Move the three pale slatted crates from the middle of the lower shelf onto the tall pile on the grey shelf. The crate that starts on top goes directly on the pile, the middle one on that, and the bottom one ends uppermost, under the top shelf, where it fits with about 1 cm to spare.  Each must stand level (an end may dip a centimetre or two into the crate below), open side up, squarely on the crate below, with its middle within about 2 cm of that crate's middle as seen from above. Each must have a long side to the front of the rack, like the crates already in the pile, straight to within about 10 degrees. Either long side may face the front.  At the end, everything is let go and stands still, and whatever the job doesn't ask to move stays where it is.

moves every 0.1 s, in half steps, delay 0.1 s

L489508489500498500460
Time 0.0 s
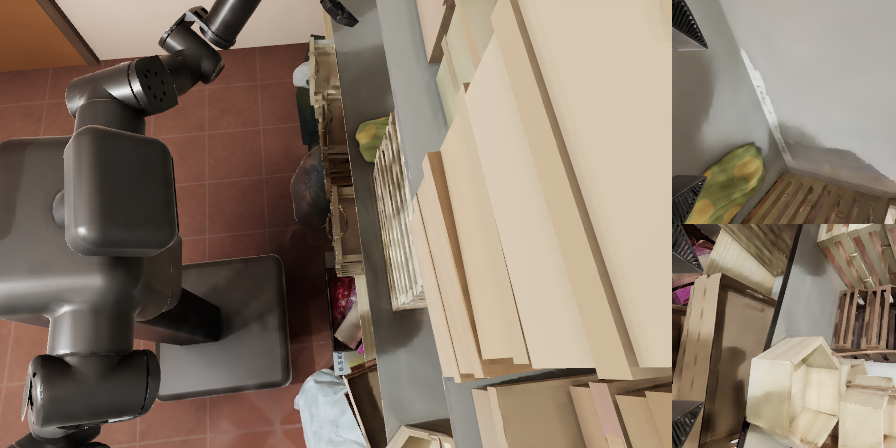C570 R495725202572557539547501412103e381705224 L523691448574558465458498409104e422690418

L478514478500498500460
L463526463500496500460
L453532454500494502475e435534481
L466528465500498502489e440516492
L462530471502496504500
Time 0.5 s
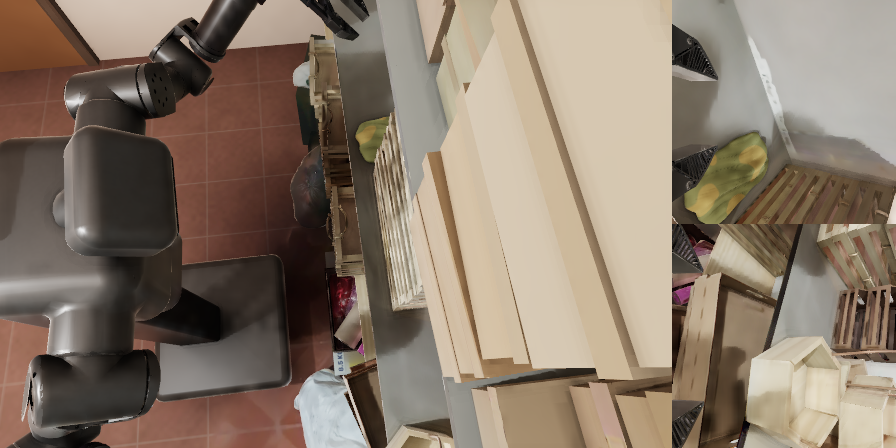C570 R495725202572557539547501412103e381705224 L517695440575557467461498408058e415697414

L455530463500494502500
L449534452500494500500
L468526470e455518479
L470526470500496502500e455512481
L459530463500494504500
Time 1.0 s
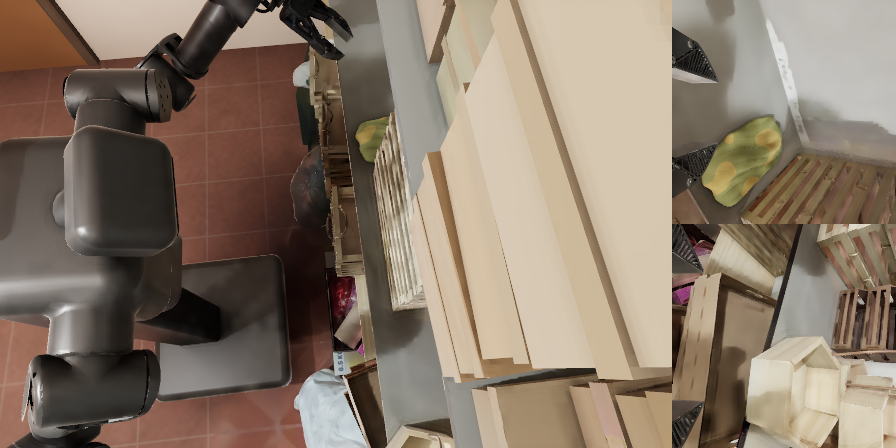C570 R495725202572557539547501412103e381705224 L507701432576558470465498407055e403703407

L454536450500494502500
L470524468
L472526466500496502500
L467530457500494500500
L460538445498494500500
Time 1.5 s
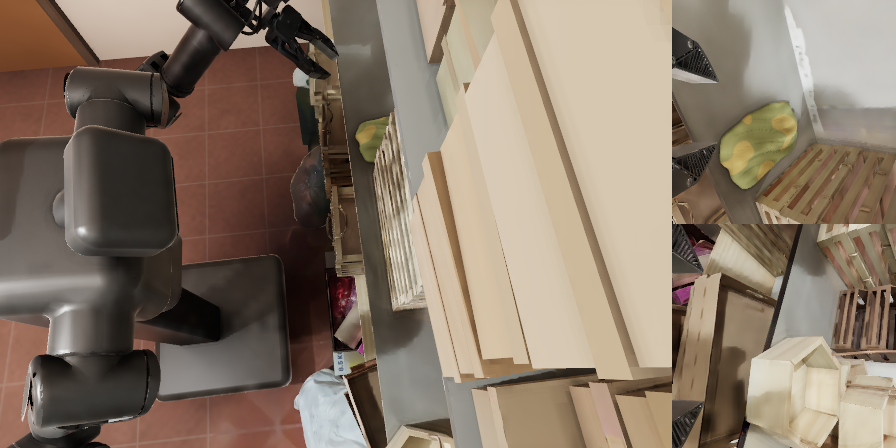C570 R495725202572557539547501412103e381705224 L499707422576559474468499405055e394708398

L473526464
L477526462500494502500
L473530454502492502500
L468538438498494502500
L477528460
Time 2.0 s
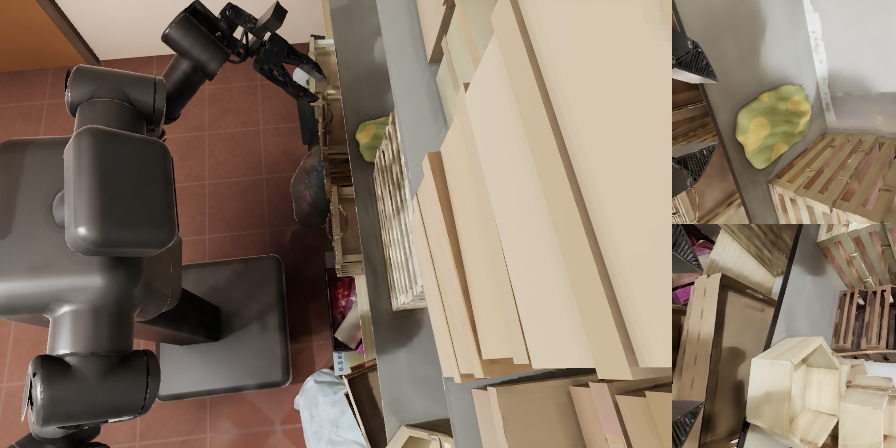C570 R495725202572557539547501412103e381705224 L492714411577560478474499403055e385712384

L479528458498496502500
L480532450500494500500e450494440
L475540434498494500500e439486427
L477530458
L481530455498496504500
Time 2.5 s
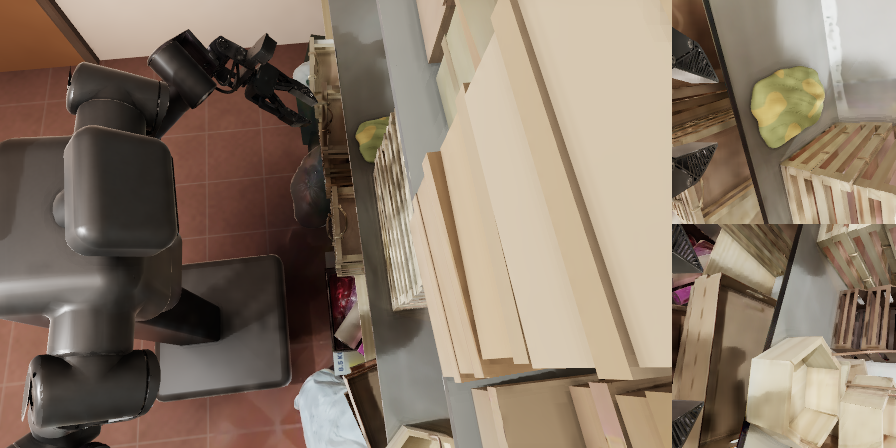C570 R495725202572557539547501412103e381705224 L487722399578559482478499402055e374711369

L486534447502494502500
L483540431498494502500
L485528453e441460486
L481530455498498504500
L486536449502496502500
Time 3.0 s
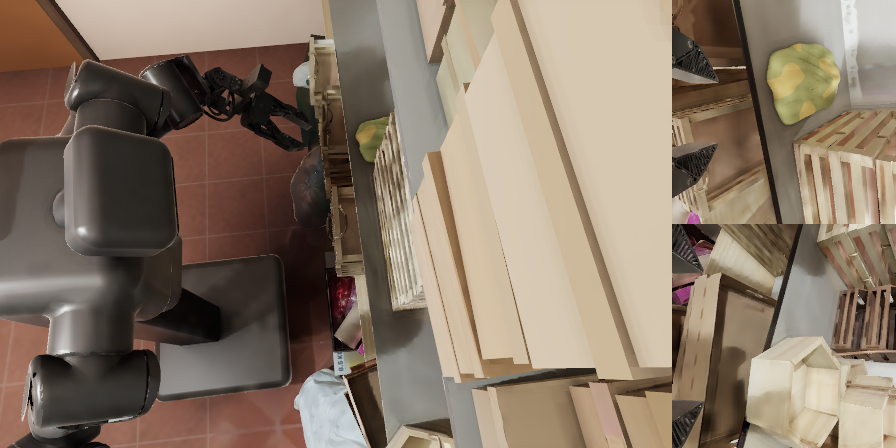C570 R495725202572557539547501412103e381705224 L484729388579560486484499401055e363705359

L483544431498494504500
L483532453
L488528451498498502500e464462503
L490532447500494500500e462456505
L481546428498496506500
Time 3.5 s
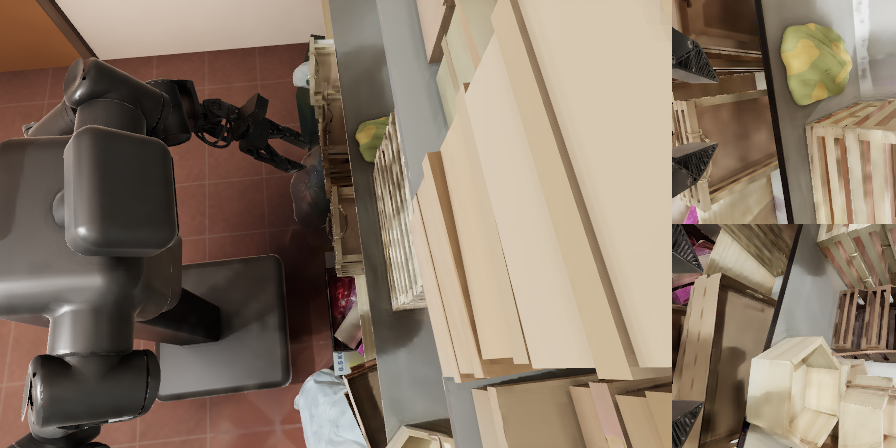C570 R495725202572557539547501412103e381705224 L483736376580560492489500401055e352695357

L486532451
L490528451498498502500
L492534447502494500500e480474523
L485544429496494502500e484476531
L488532449
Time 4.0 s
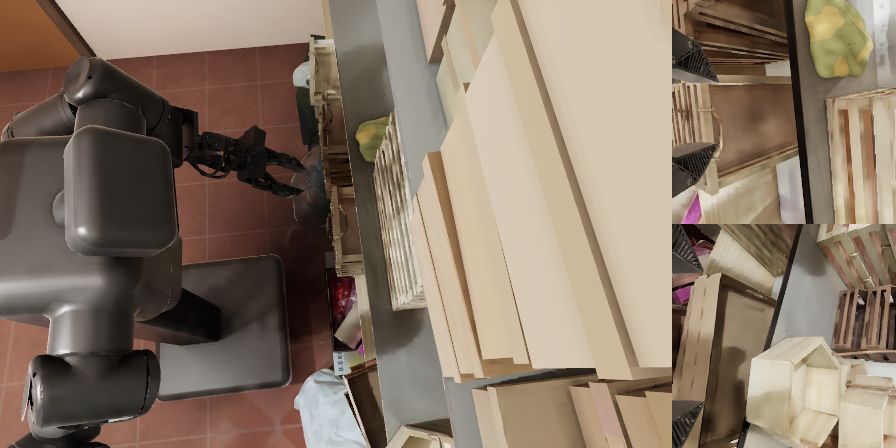C570 R495725202572557539547501412103e381705224 L481744363579561496495500400055e347689357

L488530451498498504500
L492532447502494502500e501500520
L489540429498494502500e504506526
L492526451
L494526451498498502500
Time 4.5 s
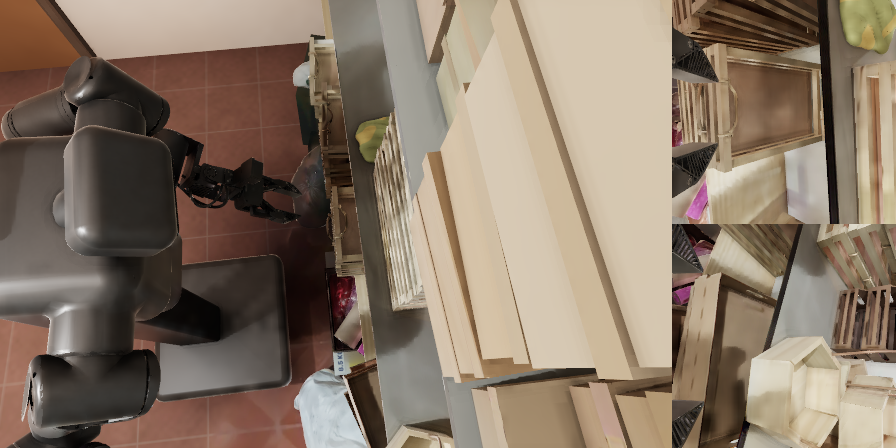C570 R495725202572557539547501412103e381705224 L478752350578562499499500400055e346688361

L494532447502494500500e513518511
L493536435498494502500e517522517
L496526452
L499518462498498500500
L496518468e515518515
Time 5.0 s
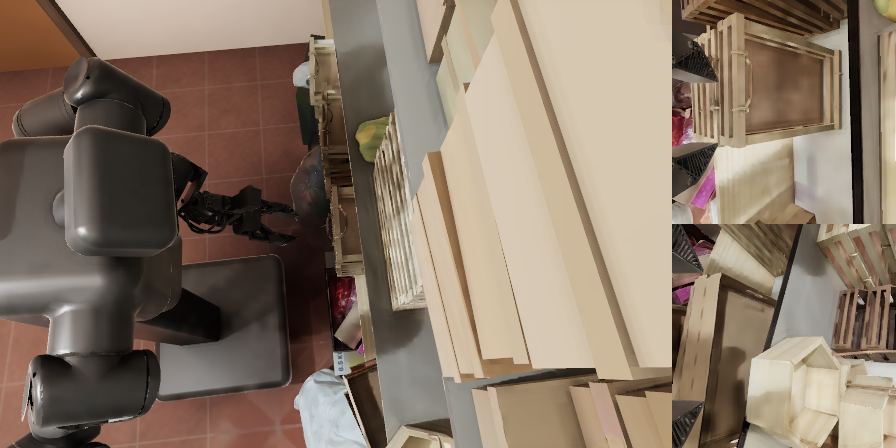C570 R495725202572557539547501412103e381705224 L476759339578563502503500400055e349691363

L496518468500496500500e518522525
Re500500500 L501508482e518518529
L501506482
Re500500500 L503504490e512512521
Re500500500 L500502494e516512529
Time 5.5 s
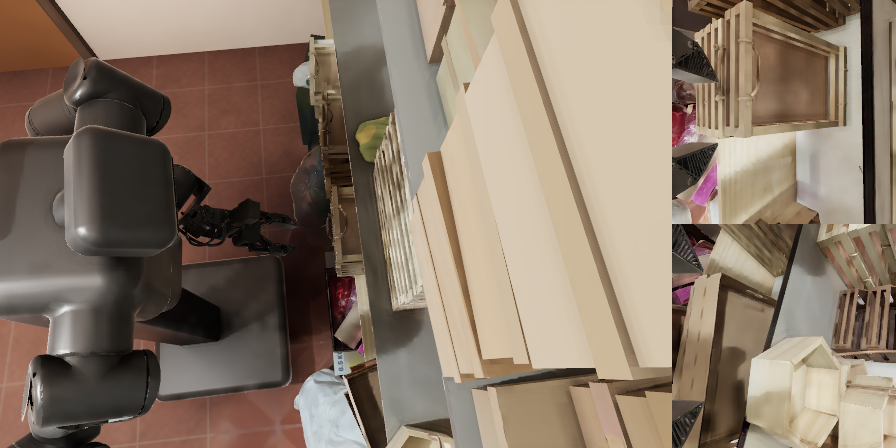C570 R495725202572557539547501412103e381705224 L475763334577563505506500400055e352694367

L503502492
Re500500500 L501502492e513510519
L499506492
Re500500500 L502502494e515510519
L501504492500498500500
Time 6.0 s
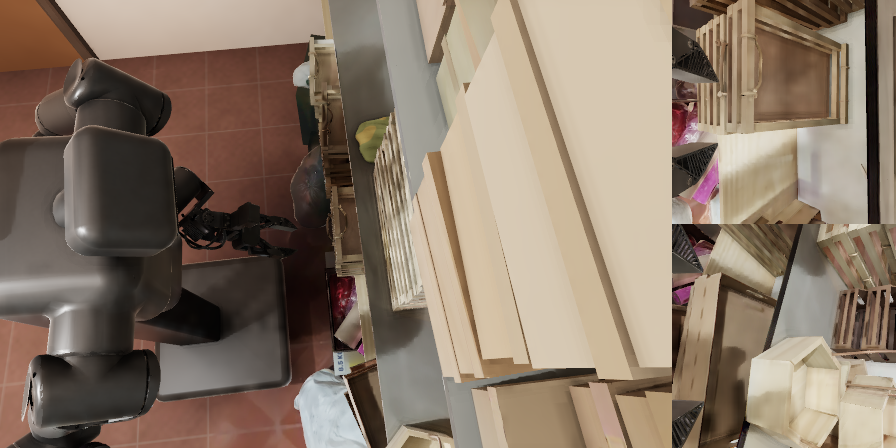C570 R495725202572557539547501412103e381705224 L475764332577563504506500400055e355697372

Re500500500 L502502494e515510517
Re500500500 Le518510525
L502500496
Re500500500 L502500496e513508515
L501504492
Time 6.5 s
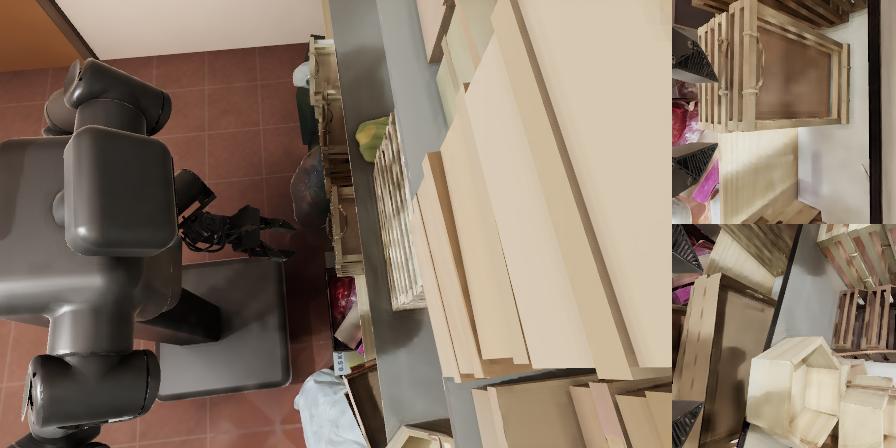C570 R495725202572557539547501412103e381705224 L475764331577563505507500400055e358698375

Re500500500 L500502494e513508511
L498504494
Re500500500 L500502496e513508511
Re500500500 Le517508517
L502502496500498500500
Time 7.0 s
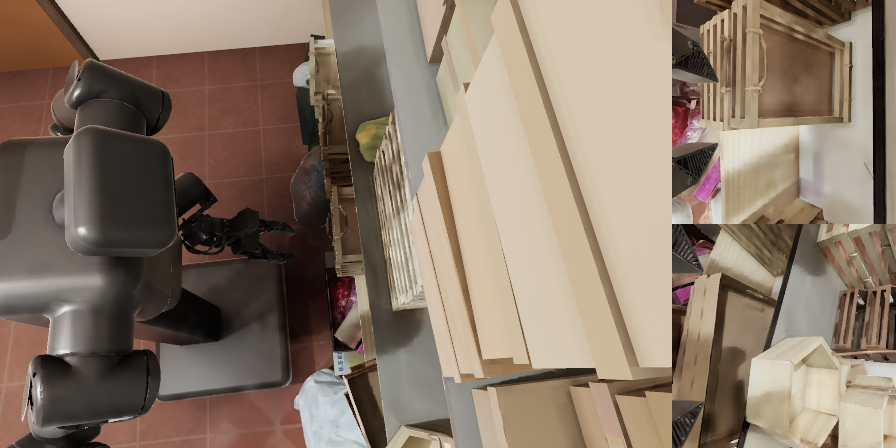C570 R495725202572557539547501412103e381705224 L475765330577563505507500400055e360700378

L502502496
L502500496
hold
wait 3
L516506497
L532510496
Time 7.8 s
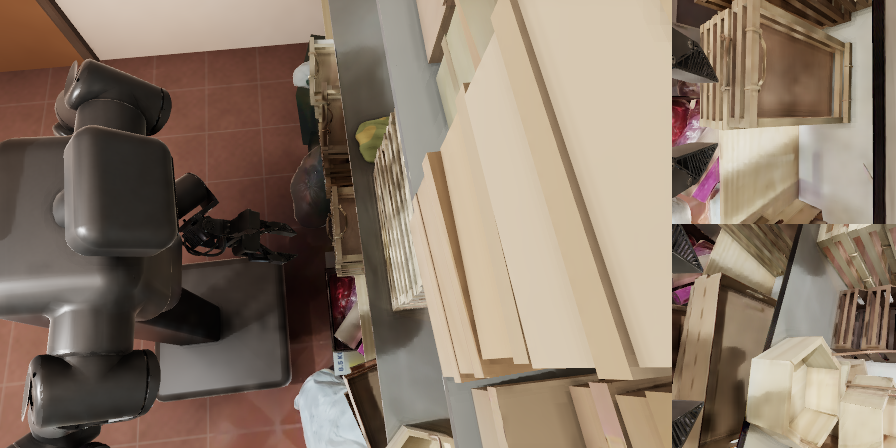C570 R495725202572557539547501412103e381705224 L475765329577563506508500400055e361701379

L554514498
L570518499
L554510500
L554508500
L562518497
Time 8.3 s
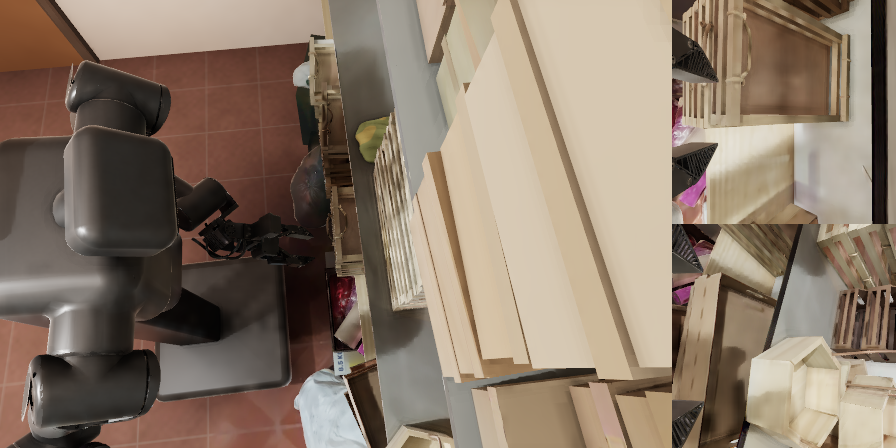C570 R495725202572557539547501412103e381705224 L487770328577564506508500400055e370708373

L576518500
L576520500
L574522499e567530493
L570522499e568526499
L568528501
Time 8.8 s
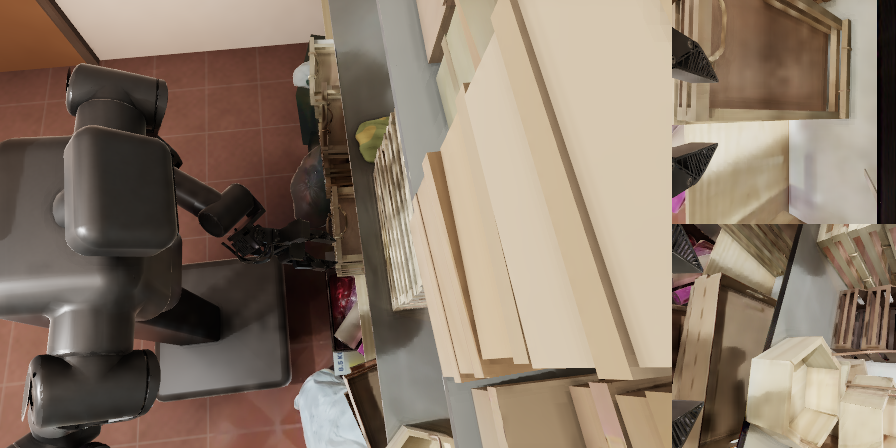C570 R495725202572557539547501412103e381705224 L503776327577564506508500400055e383716369

L564536501
L548532502
L548532506e552510506
L552544506e560510508
L538532507
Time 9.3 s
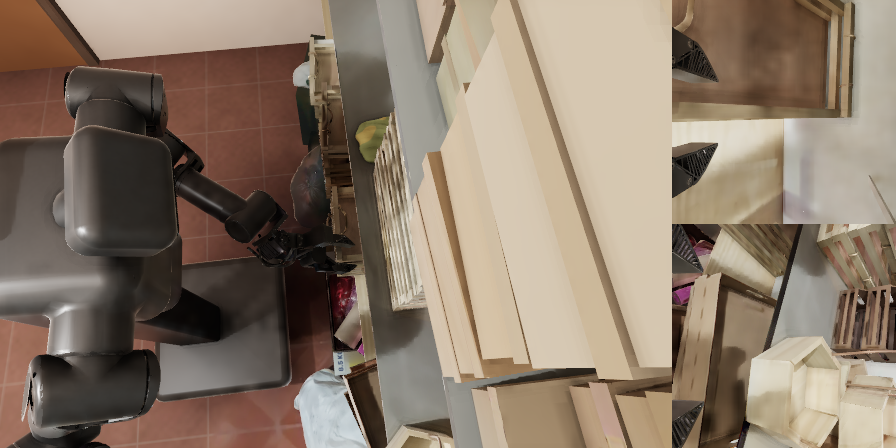C570 R495725202572557539547501412103e381705224 L516786327577564506508499400055e396719367

L532524504
L532528498
L532528502e544502505
L530522502e541500511
L520510505502502498460
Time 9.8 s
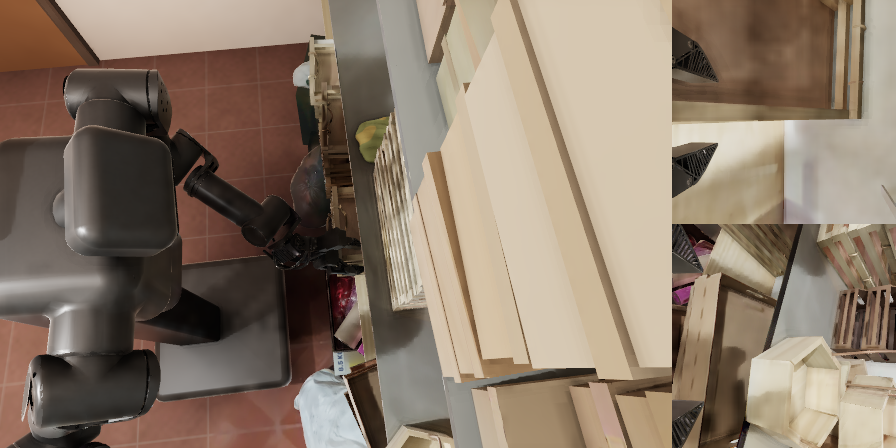C570 R495725202572557539547501412103e381705224 L523794328577564506508499400055e405720367

L508500503502502498460
L500500500500502500460
L500500502500500500473
L500500502500500500485
L500500502500500500485
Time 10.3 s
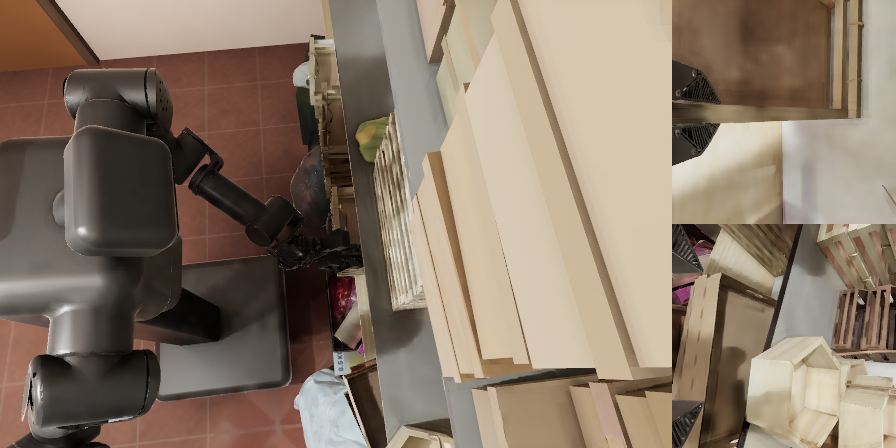C570 R495725202572557539547501412103e381705224 L525794328577563506507500400016e408720368

L500500502500500500485
L498488500
L498474500502500500490
L488464497
L482454495504500496490
L478466494e488496523
L482480493e496496524
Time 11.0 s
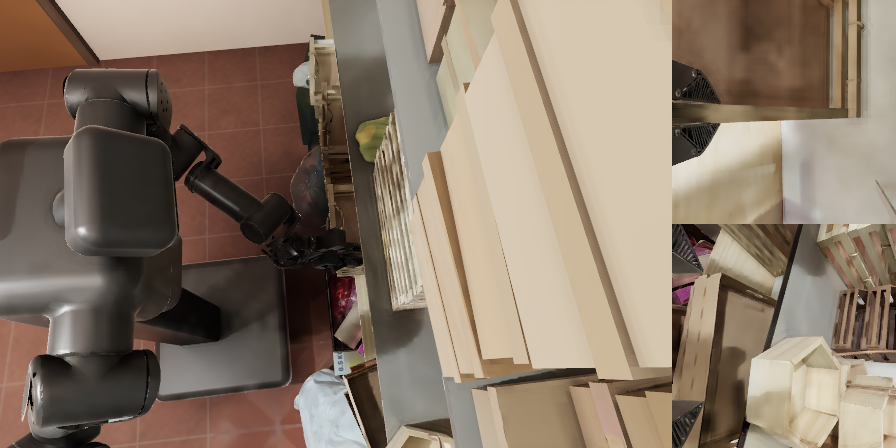C570 R495725202572557539547501412103e381705224 L521789327577564507507502400016e405720370

L490486497
L498480498
L496482498
L494486498
L494486500
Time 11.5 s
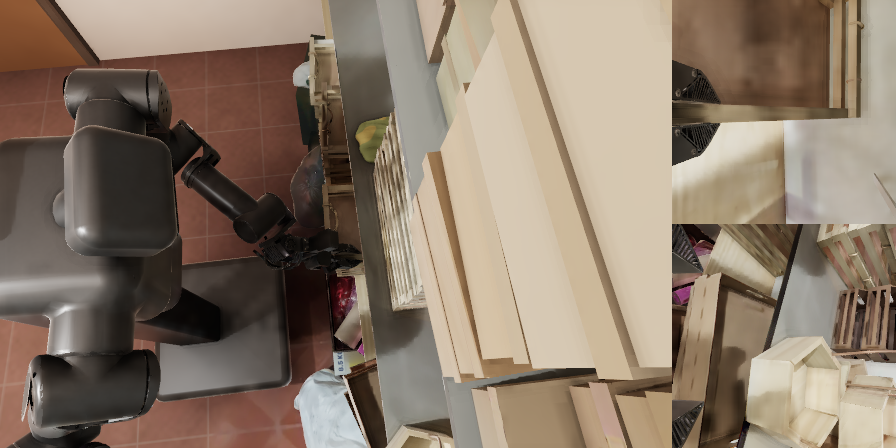C570 R495725202572557539547501412103e381705224 L518787326577564507507502400016e404719373

L494488500
L498490500e503498512
L502490500e507498511
L510488503
L510488503
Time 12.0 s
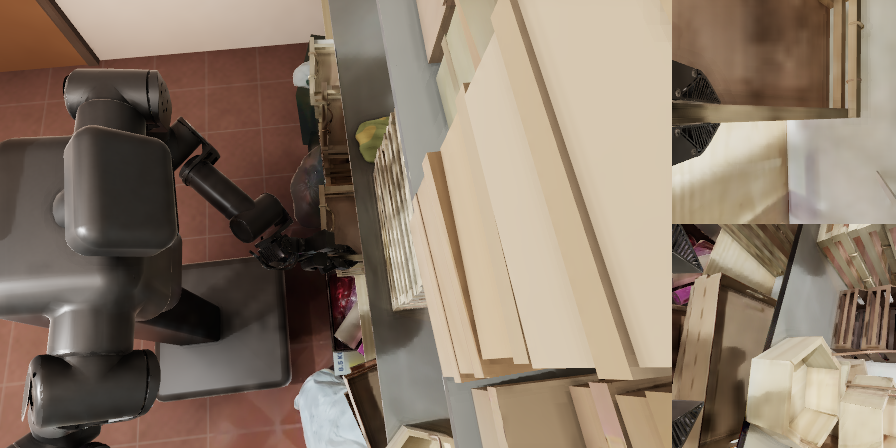C570 R495725202572557539547501412103e381705224 L515786326577564506506502400016e403719375

L508490503
L508490503
L506492500
L504494500
L502496500
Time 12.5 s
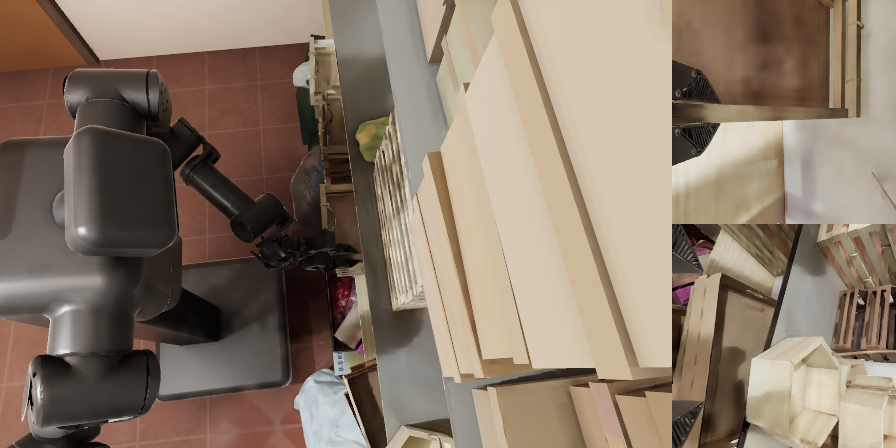C570 R495725202572557539547501412103e381705224 L516785326577563507507503400016e404719375

hold
hold
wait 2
L488498499500506500490
L476496496500512500490
L458496495500520500490
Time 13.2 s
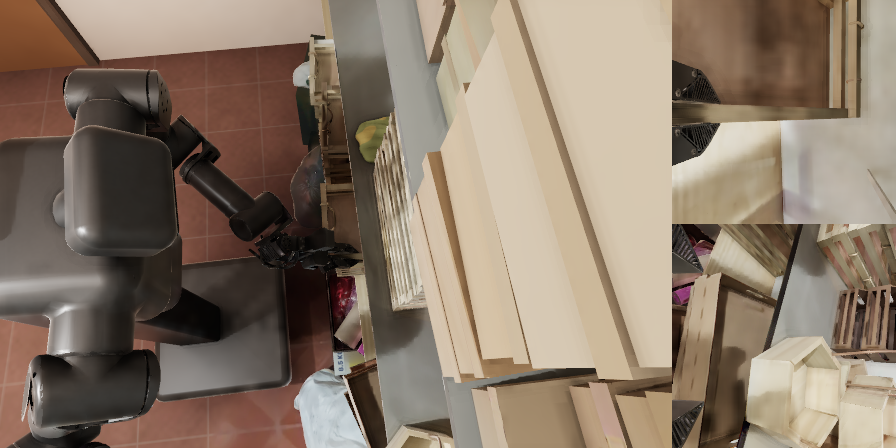C570 R495725202572557539547501412103e381705224 L516784326578562505505502400016e403718377

L444496494500526502490
L432494497500532502490
L426492499500536502490
L423492504502538502490
L425490509502540500490
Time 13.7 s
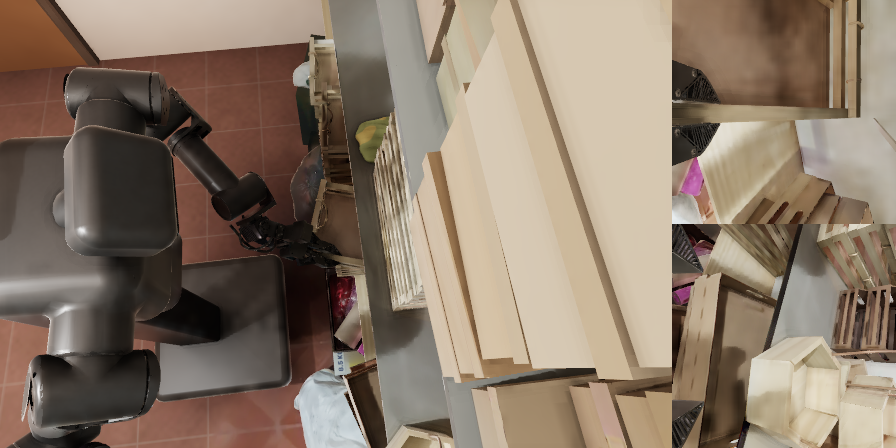C570 R495725202572557539547501412103e381705224 L501781324576562483478501403016e397711393

L429488515502540500490
L430490519502538502490e485438573
L434490525502538500490e487436567
L438490528502536500490
L438492532502536502490
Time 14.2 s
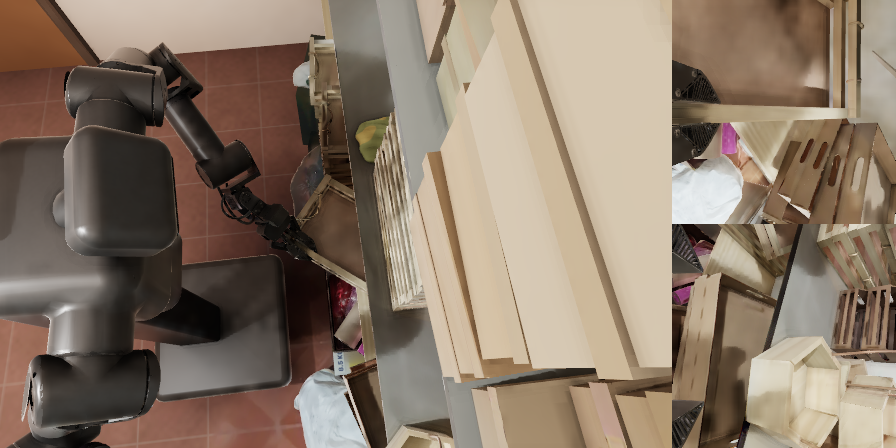C570 R495725202572557539547501412103e381705224 L484777326566562457445502417016e394696412

L438488530502538502490
L438488530502538500490
L438490528502538500490
L436490529502538502490
L437488533502538502490
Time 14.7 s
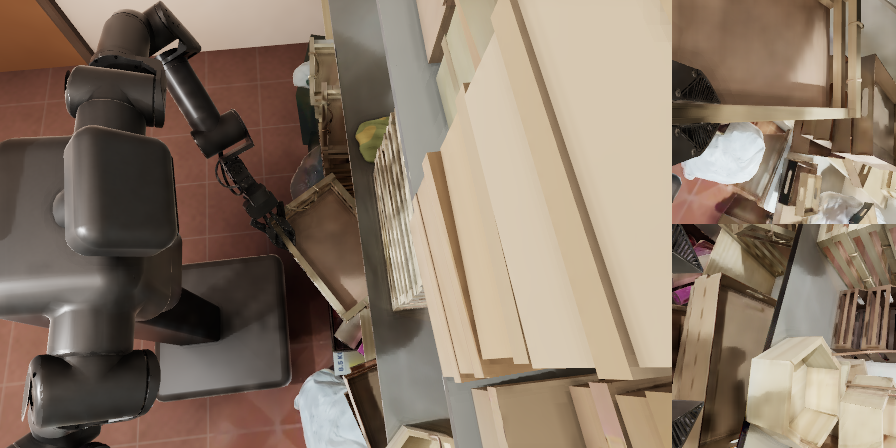C570 R495725202572557539547501412103e381705224 L469773331548562437419502441016e397679425

L439478536502538500490
L439474536502536502490
L441464540502536502490
L441456542502538500490
L453430541502534500490
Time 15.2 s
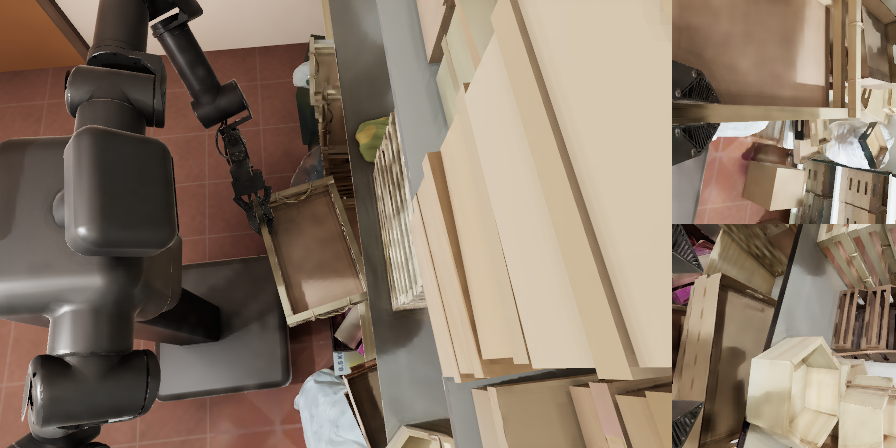C570 R495725202572557539547501412103e381705224 L455766338526562426405502469016e402664432

L465408538502530502490
L490392531502522500490
L506390525502514500490
L521388518502506500490
L527388514
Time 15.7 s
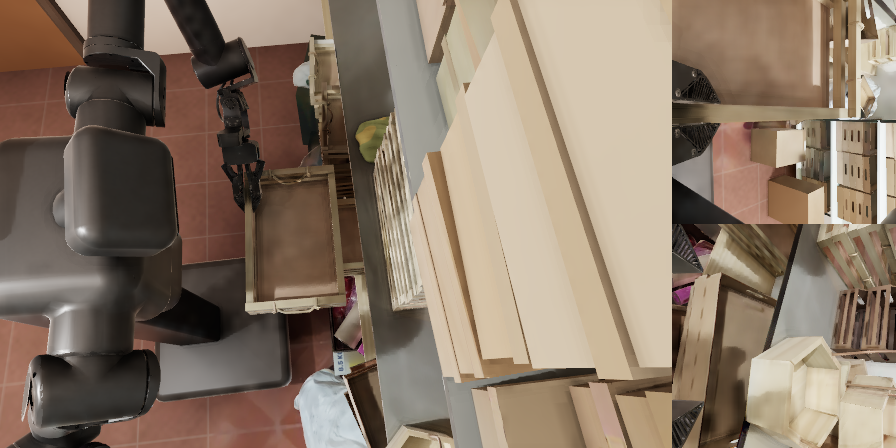C570 R495725202572557539547501412103e381705224 L448740346507562422400502492016e413632432

L529388512
L527390512
L527390512
L527388512
L527388508
